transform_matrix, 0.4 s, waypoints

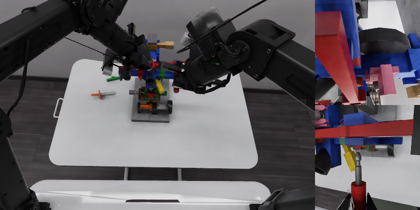R 301 -63 263, 28 37 -89, -2 -92 -39, 14. L 370 11 258, 5 -62 -78, 100 -1 7, 21. Camera 0 -1 700, 48 -2 -88, 1 -100 3
right matrix: 0.959 -0.018 0.283 0.301 -0.126 -0.921 0.368 -0.063 0.254 -0.389 -0.886 0.263; gripper: 0.014
left matrix: 0.056 0.997 0.047 0.370 0.785 -0.015 -0.619 0.011 -0.617 0.071 -0.784 0.258; gripper: 0.021

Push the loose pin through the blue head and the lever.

right matrix: 0.958 -0.023 0.286 0.301 -0.129 -0.925 0.357 -0.063 0.256 -0.379 -0.889 0.263; gripper: 0.000
left matrix: 0.063 0.997 0.044 0.370 0.773 -0.021 -0.634 0.009 -0.631 0.074 -0.772 0.260; gripper: 0.000
